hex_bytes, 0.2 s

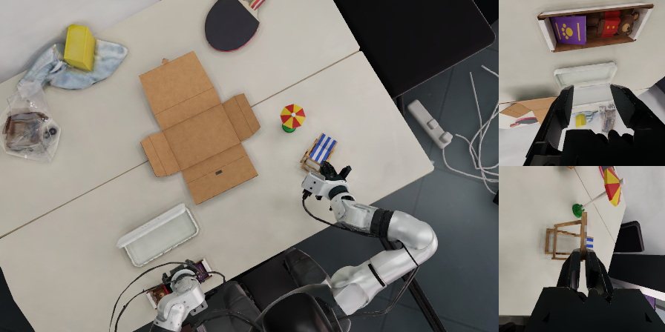R 198 1250 177, -22 62 75, 40 -65 65, 7. L -182 1224 -92, -32 91 25, -85 -16 -50, 54. Camera 1354, 0 99 14, 100 0 0

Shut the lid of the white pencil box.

80E78675E9409B3677FFF5D885286087779F7DA77D
